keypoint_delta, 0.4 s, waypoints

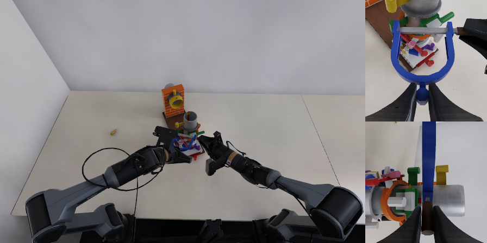R 75 709 401, -71 22 67, -6 -97 25, 12. L -27 686 340, 32 80 51, 93 -15 -34, 12. Camera 929, 0 82 57, 100 0 0

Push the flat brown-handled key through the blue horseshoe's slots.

R505501497500490504501510499 L500500500486504505508500496
